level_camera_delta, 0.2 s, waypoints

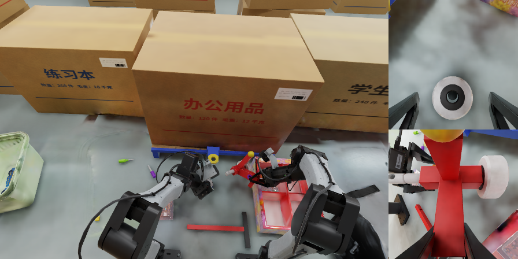R 245 725 325, -73 66 15, 64 59 49, 28. L 60 803 344, 57 77 29, 45 0 -89, 83. Camera 863, 1 79 62, 100 -1 0

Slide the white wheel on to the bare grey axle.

R495494501501501505472 L500500500500500500501
